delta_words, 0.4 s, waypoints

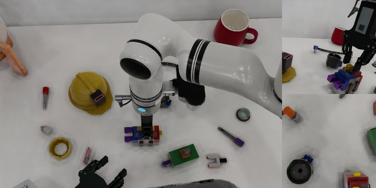R 12 697 245, 1 100 0, 3 0 -100, 27. L -67 717 151, 63 34 70, 78 -26 -57, 52. Camera 775, 0 90 43, 100 0 0

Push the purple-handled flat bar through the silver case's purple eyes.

R right 42 up 21 away 3 tipaway 1 cw 9 tipleft 2 open 1 L right 0 tipaway 0 open 1
